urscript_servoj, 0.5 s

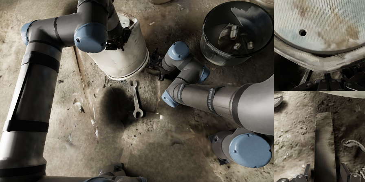R joints -58 -107 -131 -17 96 -21, 478 -128 11, 17 24 -96, 80 -60 0, 55. L joints -106 -104 -79 -86 91 -33, 540 17 295, 3 1 -100, 29 -96 0, 0. Camera 137 -46 847, 32 10 -94, -28 -94 -19
servoj([-1.0113, -1.8603, -2.2900, -0.2892, 1.6776, -0.3604]) # right
rq_move(96) # right
servoj([-1.8526, -1.8069, -1.3791, -1.5008, 1.5894, -0.5780]) # left
rq_move(255) # left

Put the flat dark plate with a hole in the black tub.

servoj([-1.0082, -1.8521, -2.2914, -0.2922, 1.6741, -0.3580]) # right
rq_move(211) # right
servoj([-1.8510, -1.8070, -1.3781, -1.4957, 1.5941, -0.5796]) # left
